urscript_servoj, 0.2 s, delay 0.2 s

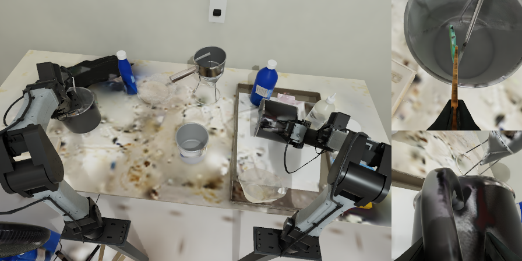R joints -21 102 53 -12 -64 -103, 384 -313 153, 55 74 -38, 73 -21 65, 45. L joints 23 93 74 -41 -8 -12, 373 476 200, 42 31 -85, 57 -82 -1, 5. Camera -146 -8 888, 56 2 -83, 6 -100 2
servoj([-0.3662, 1.7766, 0.9296, -0.2179, -1.1179, -1.7929]) # right
rq_move(139) # right
servoj([0.4050, 1.6285, 1.2923, -0.7077, -0.1387, -0.2082]) # left
rq_move(243) # left

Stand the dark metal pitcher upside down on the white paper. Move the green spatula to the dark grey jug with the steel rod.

servoj([-0.3621, 1.7553, 0.9533, -0.1387, -1.1058, -1.7689]) # right
rq_move(135) # right
servoj([0.4050, 1.6272, 1.2899, -0.7083, -0.1361, -0.2082]) # left
rq_move(255) # left
